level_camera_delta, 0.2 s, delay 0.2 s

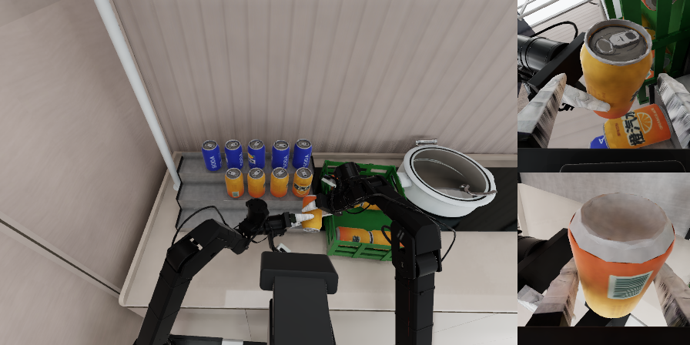R 175 683 428, -65 75 13, 76 64 11, 66. L 147 682 395, 97 12 20, -18 94 31, 90. Camera 843, 0 75 67, 100 1 0

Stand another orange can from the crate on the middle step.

R500500500500500500459 L529508503499501501460
